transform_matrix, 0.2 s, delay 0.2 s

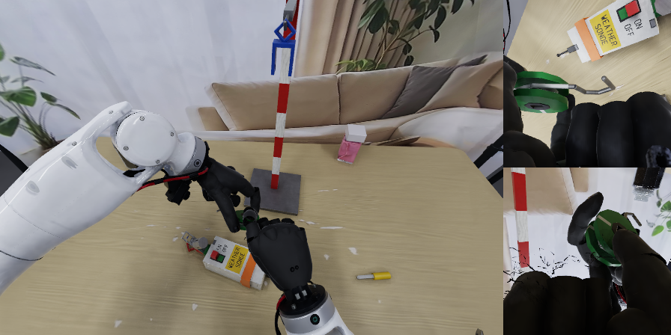R 377 -6 227, 58 74 -34, -63 15 -76, 19, tips 13 -134 200, 20 -152 190, -4 -128 129, 4 -129 100, 23 -132 101. L 396 21 208, -76 -31 -57, 65 -44 -62, 57, tips -34 122 201, -17 192 195, -21 139 96, -6 135 87, 10 128 81. Camera 161 -12 621, 68 1 -74, 0 -100 -1
right matrix: 0.516 -0.629 0.581 0.377 -0.655 0.147 0.741 -0.006 -0.552 -0.763 -0.336 0.227; gripper: 0.019; thumb: 0.013 -0.134 0.200; index: 0.020 -0.152 0.190; middle: -0.004 -0.128 0.129; ring: 0.004 -0.129 0.100; little: 0.023 -0.132 0.101
left matrix: 0.055 0.647 -0.760 0.396 0.843 -0.439 -0.312 0.021 -0.535 -0.624 -0.570 0.208; gripper: 0.057; thumb: -0.034 0.122 0.201; index: -0.017 0.192 0.195; middle: -0.021 0.139 0.096; ring: -0.006 0.135 0.087; little: 0.010 0.128 0.081

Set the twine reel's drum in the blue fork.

right matrix: 0.517 -0.628 0.581 0.377 -0.654 0.147 0.742 -0.006 -0.552 -0.764 -0.335 0.227; gripper: 0.000
left matrix: 0.062 0.649 -0.758 0.395 0.846 -0.438 -0.306 0.015 -0.530 -0.622 -0.576 0.212; gripper: 0.000; thumb: -0.028 0.127 0.200; index: -0.012 0.185 0.193
